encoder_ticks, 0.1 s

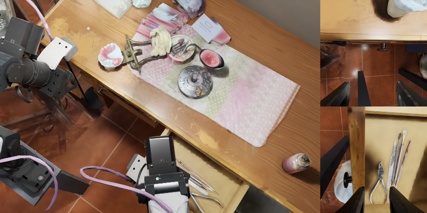R joints 41 75 31 -41 4 -52, 152 -112 25, 11 1 -99, 99 5 11, 26. L joints 14 64 29 -35 15 9, 222 240 58, 37 -17 -91, 0 -98 19, 50. Camera 92 -133 887, 24 16 -96, 56 -83 0
2515,2898,2398,1586,2089,1453,26,2204,2776,2373,1650,2218,2150,50

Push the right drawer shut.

2665,2840,2354,1546,2100,1647,26,2204,2776,2373,1650,2218,2150,50
